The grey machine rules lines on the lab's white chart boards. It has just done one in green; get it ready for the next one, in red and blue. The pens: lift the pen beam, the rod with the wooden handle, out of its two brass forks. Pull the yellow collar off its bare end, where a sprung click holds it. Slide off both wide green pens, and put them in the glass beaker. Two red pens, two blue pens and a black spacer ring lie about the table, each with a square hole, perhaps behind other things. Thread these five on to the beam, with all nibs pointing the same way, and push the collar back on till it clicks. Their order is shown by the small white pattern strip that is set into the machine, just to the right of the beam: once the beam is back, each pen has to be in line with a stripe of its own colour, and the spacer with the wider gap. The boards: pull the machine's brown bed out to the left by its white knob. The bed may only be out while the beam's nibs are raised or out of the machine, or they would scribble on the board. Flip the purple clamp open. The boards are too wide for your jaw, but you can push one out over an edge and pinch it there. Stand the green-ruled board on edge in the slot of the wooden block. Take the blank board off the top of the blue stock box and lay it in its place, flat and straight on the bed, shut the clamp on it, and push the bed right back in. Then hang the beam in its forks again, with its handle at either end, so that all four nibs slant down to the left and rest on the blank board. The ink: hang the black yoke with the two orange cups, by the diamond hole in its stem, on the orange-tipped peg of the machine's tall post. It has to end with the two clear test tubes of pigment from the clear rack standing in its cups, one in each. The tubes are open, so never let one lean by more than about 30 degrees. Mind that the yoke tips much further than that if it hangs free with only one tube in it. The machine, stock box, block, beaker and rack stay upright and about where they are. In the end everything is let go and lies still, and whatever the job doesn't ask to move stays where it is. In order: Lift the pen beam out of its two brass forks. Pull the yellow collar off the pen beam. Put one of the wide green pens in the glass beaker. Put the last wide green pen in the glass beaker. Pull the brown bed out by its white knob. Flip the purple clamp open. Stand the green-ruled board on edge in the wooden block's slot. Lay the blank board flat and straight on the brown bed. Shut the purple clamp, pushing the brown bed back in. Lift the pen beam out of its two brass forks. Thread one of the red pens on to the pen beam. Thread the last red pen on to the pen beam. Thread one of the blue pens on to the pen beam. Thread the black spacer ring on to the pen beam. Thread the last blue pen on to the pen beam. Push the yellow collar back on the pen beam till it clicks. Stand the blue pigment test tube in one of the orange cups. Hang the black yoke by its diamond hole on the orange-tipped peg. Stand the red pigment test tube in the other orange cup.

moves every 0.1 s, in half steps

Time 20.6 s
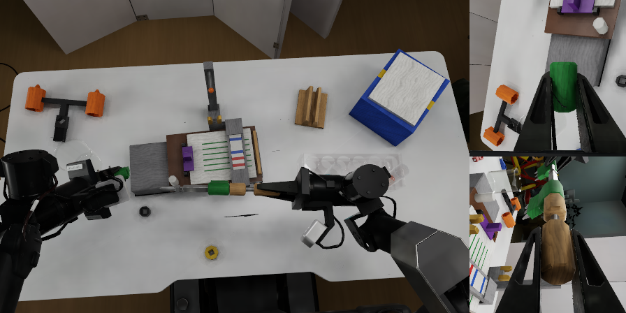C573 R510667284400499502502401510022 L444669293542572556532546417021

L431510550473438488490
L433512548475438489490
L435514545477436489490
L437514545479436487490
L438518539481436485490
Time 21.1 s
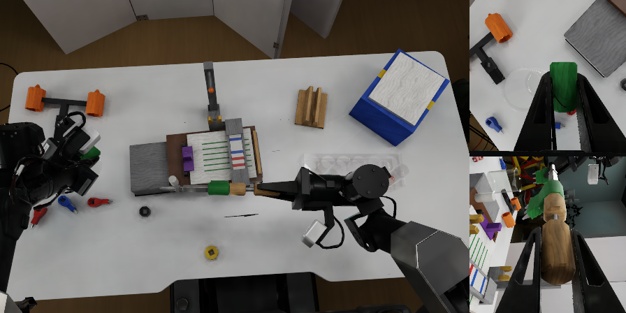C573 R510667284400499502502401510022 L428672304518580557579522443021

L438520537483436485490
L438522533483436487490
L436524533483434487490
L434530530485436485490
L434536530487438487490
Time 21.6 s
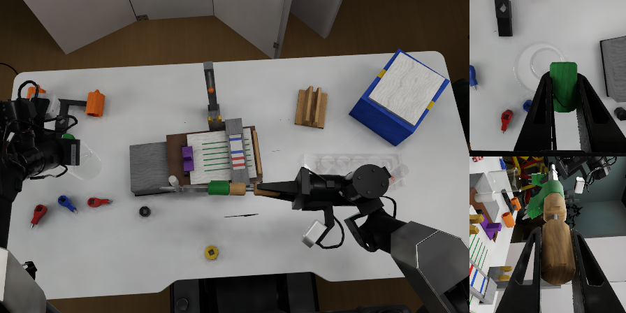C573 R510667284400499502502401510022 L412678312498587549600504497021

L447530523490452491490
L461524516494468494490
L480512507496484496490
L490504501
hold
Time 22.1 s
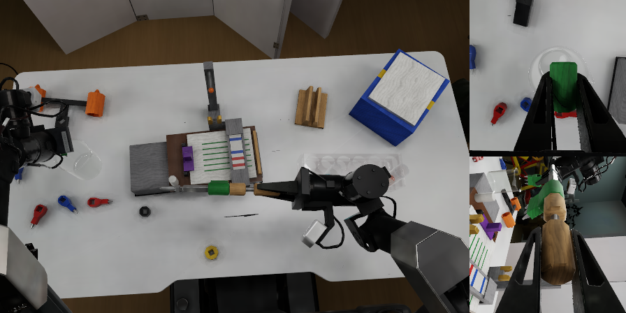C573 R510667284400499502502401510022 L406682315492589544599500517021

hold
hold
L500514498
L504530498502500500490
L506554496
L504566492
